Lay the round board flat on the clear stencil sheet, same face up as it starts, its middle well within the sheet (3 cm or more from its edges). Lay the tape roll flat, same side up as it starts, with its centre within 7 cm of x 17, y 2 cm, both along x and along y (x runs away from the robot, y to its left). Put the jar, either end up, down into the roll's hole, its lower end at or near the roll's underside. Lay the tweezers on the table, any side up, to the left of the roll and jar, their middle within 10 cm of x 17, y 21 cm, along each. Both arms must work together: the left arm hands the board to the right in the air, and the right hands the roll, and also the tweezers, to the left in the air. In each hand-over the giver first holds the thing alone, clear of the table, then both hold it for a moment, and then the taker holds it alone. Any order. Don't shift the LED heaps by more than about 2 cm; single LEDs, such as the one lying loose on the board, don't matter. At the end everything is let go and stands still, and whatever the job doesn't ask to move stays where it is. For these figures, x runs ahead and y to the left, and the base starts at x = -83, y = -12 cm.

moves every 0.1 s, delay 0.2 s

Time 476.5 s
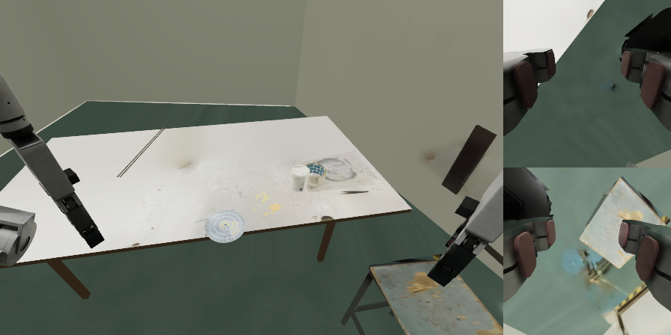C538 R614629327501600499577500563101e671567299 L393627347504600496576495435102e364586316 E500537

B518494507
B518494507
B519494508
B518494508
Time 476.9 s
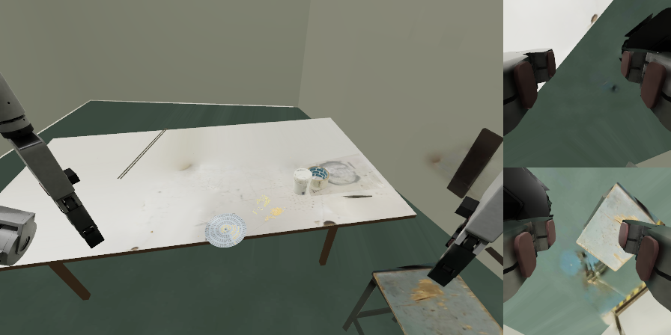C538 R614630325501600499578500563101e671568296 L393628347504600496575495435102e364587316 E500537

B519494508
B518494508
B518494507
B518494507
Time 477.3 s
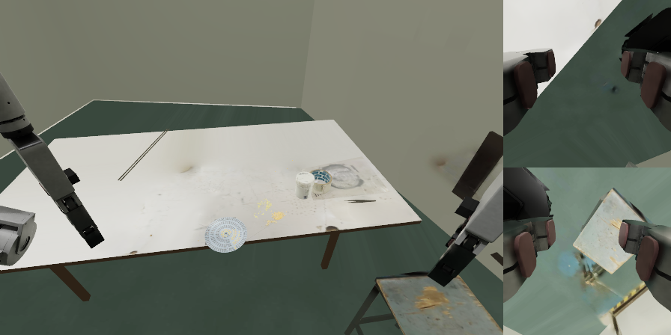C538 R616631326501600499578500562101e673569297 L396629350504600496575495434102e366588320 E500537

B518494508
B514495506
B509496504
B504497503
